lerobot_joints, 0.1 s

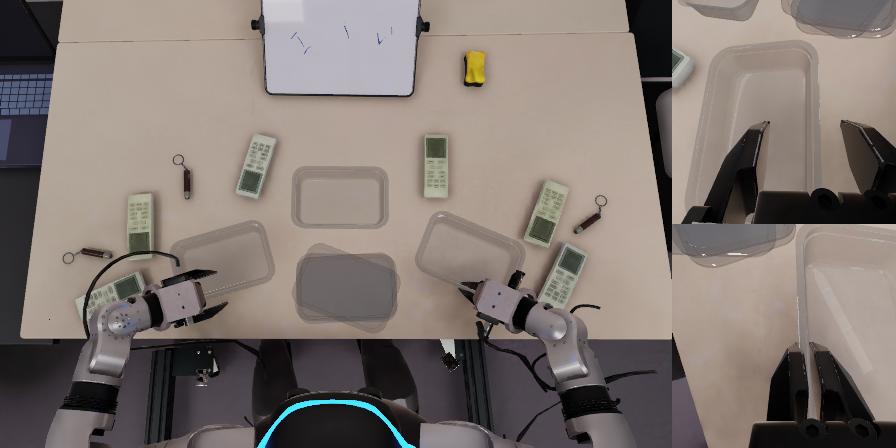R joints 19 -74 -4 -11 30 -2 48, 205 -218 40, 41 60 -69, 89 -42 16, 3. L joints 17 79 9 -11 -33 -4 -59, 212 199 66, 31 -65 -70, -95 -27 -17, 50. Camera 153 -13 846, 21 1 -98, -2 -100 -2
{"right_j1.pos": 19.0, "right_j2.pos": -74.0, "right_j3.pos": -4.1, "right_j4.pos": -11.3, "right_j5.pos": 29.6, "right_j6.pos": -1.6, "right_j7.pos": 47.8, "right_grip.pos": 3, "left_j1.pos": 17.0, "left_j2.pos": 79.1, "left_j3.pos": 9.1, "left_j4.pos": -11.2, "left_j5.pos": -33.1, "left_j6.pos": -4.0, "left_j7.pos": -58.6, "left_grip.pos": 57}

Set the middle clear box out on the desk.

{"right_j1.pos": 18.4, "right_j2.pos": -72.8, "right_j3.pos": -2.4, "right_j4.pos": -9.3, "right_j5.pos": 27.8, "right_j6.pos": -3.0, "right_j7.pos": 47.7, "right_grip.pos": 0, "left_j1.pos": 17.0, "left_j2.pos": 79.1, "left_j3.pos": 9.1, "left_j4.pos": -11.2, "left_j5.pos": -33.1, "left_j6.pos": -4.0, "left_j7.pos": -58.6, "left_grip.pos": 57}
